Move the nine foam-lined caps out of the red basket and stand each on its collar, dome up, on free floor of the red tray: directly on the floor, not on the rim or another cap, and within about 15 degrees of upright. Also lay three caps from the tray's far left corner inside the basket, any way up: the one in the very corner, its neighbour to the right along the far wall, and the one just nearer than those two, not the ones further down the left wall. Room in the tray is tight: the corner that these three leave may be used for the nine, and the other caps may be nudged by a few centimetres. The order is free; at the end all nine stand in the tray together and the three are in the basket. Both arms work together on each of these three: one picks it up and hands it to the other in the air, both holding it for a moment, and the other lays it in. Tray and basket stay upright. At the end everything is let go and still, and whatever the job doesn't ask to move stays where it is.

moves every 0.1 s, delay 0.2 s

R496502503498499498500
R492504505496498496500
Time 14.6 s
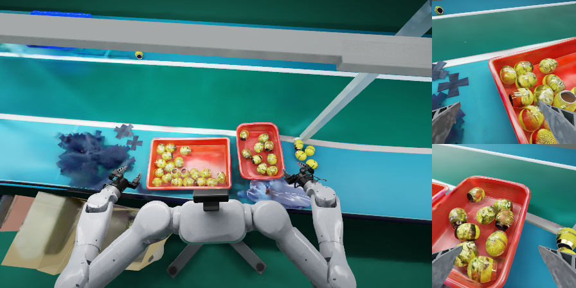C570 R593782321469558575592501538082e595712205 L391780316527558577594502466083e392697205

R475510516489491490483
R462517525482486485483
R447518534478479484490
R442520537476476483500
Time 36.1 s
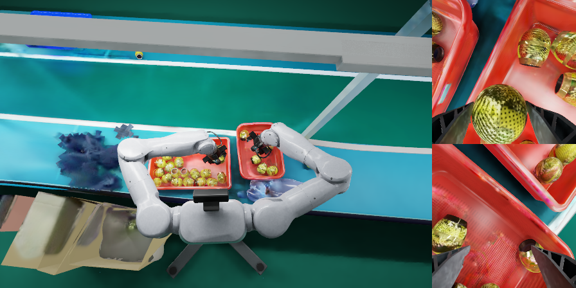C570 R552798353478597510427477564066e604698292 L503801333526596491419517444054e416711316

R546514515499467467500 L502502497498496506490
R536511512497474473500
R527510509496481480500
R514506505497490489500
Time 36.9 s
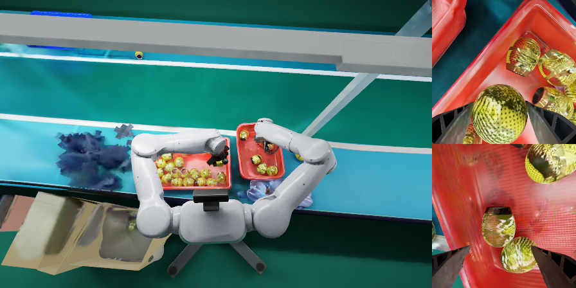C570 R573805361526596510404524515066e592695306 L502803331513598486425500434054e425711320

hold
R502504501498501500500 L500505500
R503509502497501500500 L500510501
R505519504496500499500 L500521500
R506526504495500499500 L500528499499500499490
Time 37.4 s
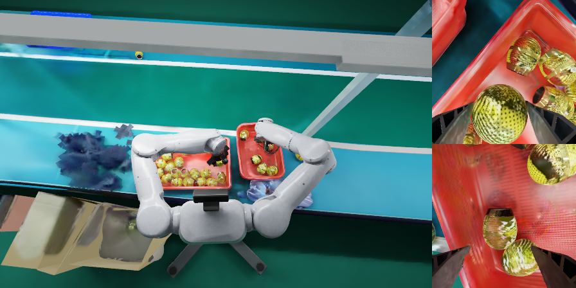C570 R575807361526596507404525515066e591696307 L502804332513598486425500434054e426713320

R507529503496500500500 L499532498
R507530502 L499532499
R506524500 L500525498
R504518499 L500519497
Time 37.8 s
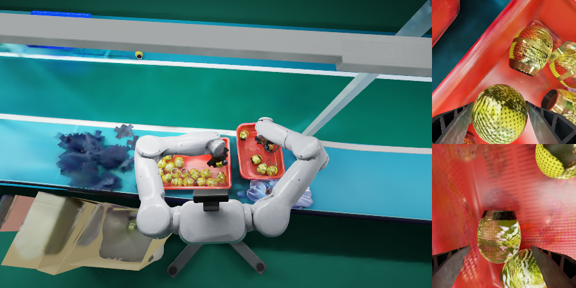C570 R578817362526597503404525514066e587701311 L502816332514598486425501434054e427717320

R502510500500500499460 L501510499500500500514
R501505500500500499460 L500505499500500500511
R500501501500500500471 L501502499500500499508
R500501501500500500472
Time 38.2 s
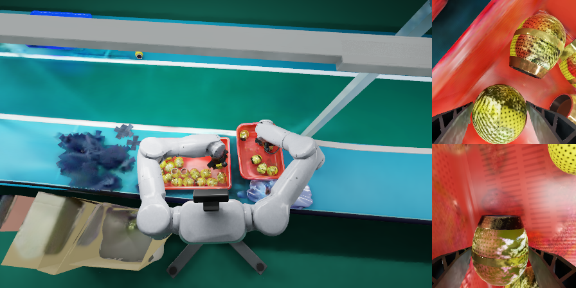C570 R579822362526596502404526514054e586704312 L502820332513598486425500434064e429721320

R499489500500500500472 L500493499
R499478500 L500484500
R491462500499494504490 L501468503502502497500
R485453500498489506490 L501456505503505494500
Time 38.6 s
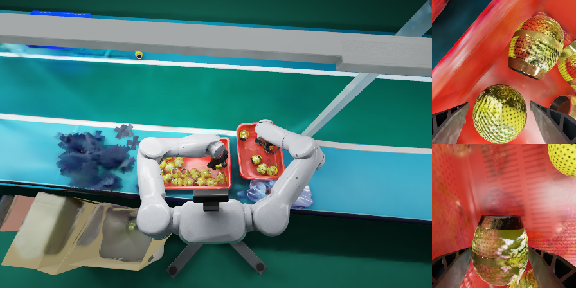C570 R578818362527596502404526514054e587702310 L502818331513598485425500434064e427719319

R471448499499478512490 L501449510505508490500
R459447497499469516490 L502449514508511486500
R451456493500465519490 L502449516510512484500
R448465494502463520490 L501449516511512483500
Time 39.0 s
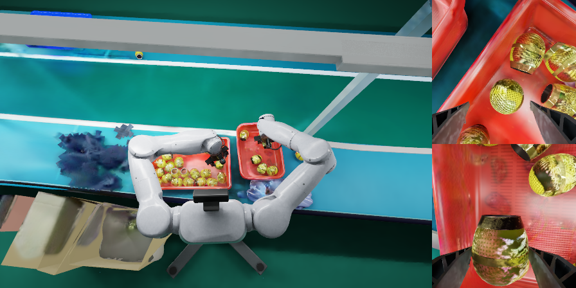C570 R567800359511599503402511482054e593694304 L503800334525596489419515443064e418711317

R448482490504462519490e511499486 L501455517512512483500
R447494490507462519490e503496495 L501462516512512483500
R447499488510460518490 L501478515513512484506
R447498487512461518490 L500490515514511484506
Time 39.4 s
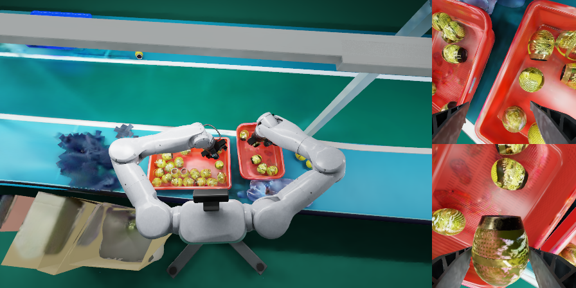C570 R545791357480598508427490432054e599692297 L504782340547588498417543464064e406706311

R448499487515464517490 L500498512513511485500
R450500488517465517490 L499501512513510486500
R457501488515471514490 L499502510512508488500
R466502490514478511490 L498503509509506490500
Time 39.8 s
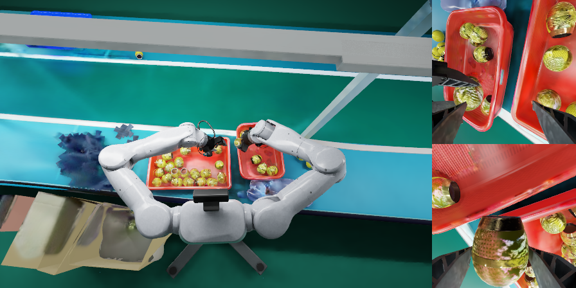C570 R523790354450586510477498403054e599693297 L506779347566575506425566490069e399708306

R478502493509487507490 L498502505505503494500
R489501496504494503490 L498502503502501497500
R495500499502497501490
R497499500
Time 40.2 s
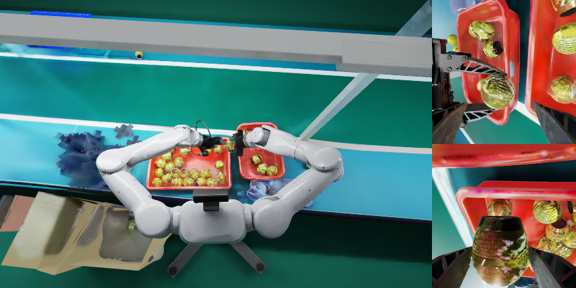C570 R514790351440579510498510401054e598695299 L505779349573568509432573501069e396711303

hold
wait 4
L506505501500499502500
L511510502
L521517501500501503500
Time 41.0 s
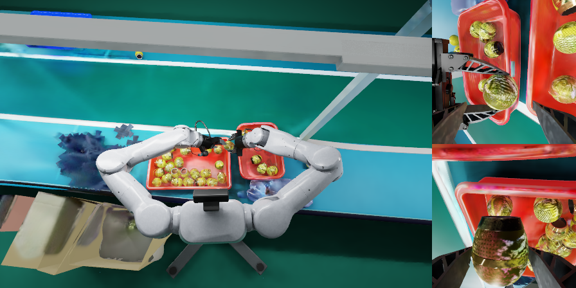C570 R513790351439579509499511401054e598695299 L505780350572568510431573501069e397712304

L525524502500501504500
L524522500
L519519499
L511511499499500500460
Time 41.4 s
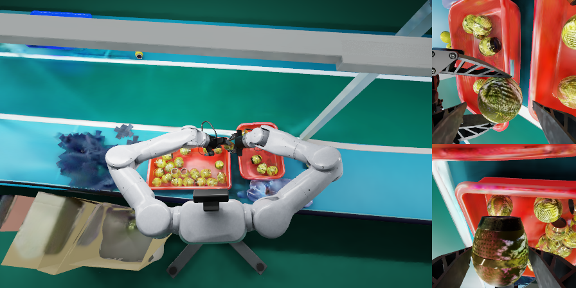C570 R513790351439579509499511401054e598695299 L514787351570571509429570501069e403714309

L505506498499500500460
L502502499500500500469
L502501499500500500472
R501500499499500500514 L501501499500500500472
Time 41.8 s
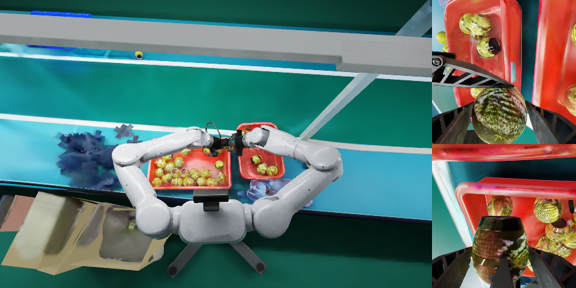C570 R513790351439579510499511401054e598695299 L516790352570571509429570501054e406716311

R502500499499500500514 L500501499500500500472
R513500500500500500511 L494501499
R524500501 L488501499
R543504507501499495500 L472509492496498513490
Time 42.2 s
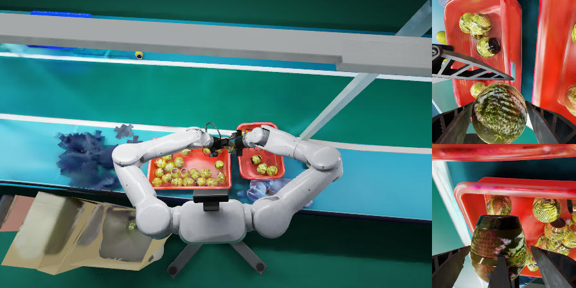C570 R514790350439579508500511401066e599695298 L516790352570571509429570501054e406716310

R555507513503496489500 L460516486493496526490
R562512524504492482500 L458516482492494535490
R564516530504488477500 L459519479492493540490
R562517533504485474500 L467517479494495536490
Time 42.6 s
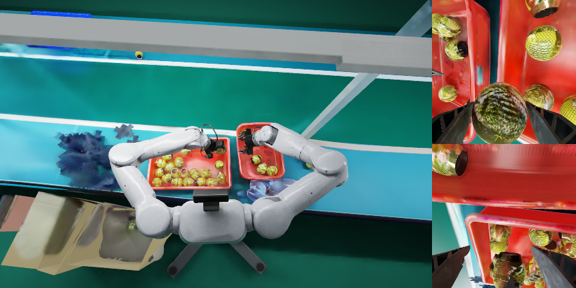C570 R534793355450587507509513401066e599693297 L499797347542591506410542488054e408712312

R560517532502484473500 L472516483495495532490
R557517531500484475500 L485509491497497518490
R556518529499485476500 L499502498500500505490
R539513519499490483500 L499500501
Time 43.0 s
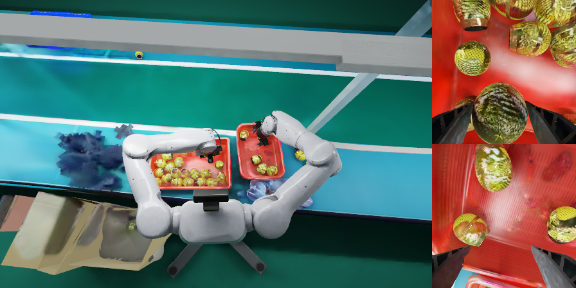C570 R559800368483599502536508407066e592691305 L488803340501600499402500480054e419707318

R520508510499495491500
R508504503499498496500
R505502500
R502501499
